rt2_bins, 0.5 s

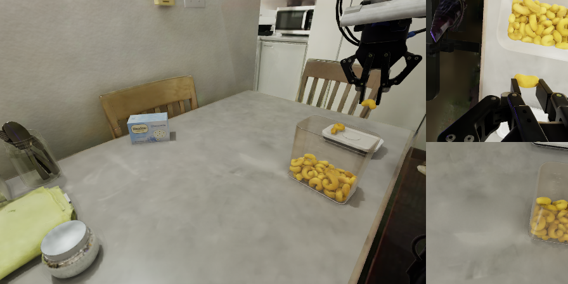R 417 -129 210, -15 7 -99, 99 6 -14, 25. Camera 350 437 374, 60 -61 -51, -72 -70 -2

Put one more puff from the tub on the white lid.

0 123 79 126 123 120 116 180
